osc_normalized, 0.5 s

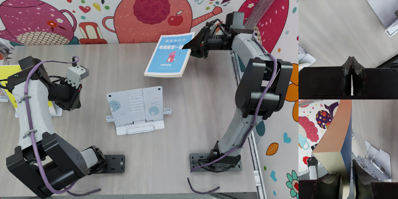R 429 -116 168, 28 89 -36, -25 -30 -92, 14. L 213 298 134, 25 -34 -91, -56 -81 15, 0. Camera -23 28 810, 35 0 -94, -2 -100 -1

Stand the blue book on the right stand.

[-0.199, 0.168, 0.086, 0.192, -0.125, 0.096, 1.00, 0.000, 0.000, 0.000, 0.000, 0.000, 0.000, 1.00]
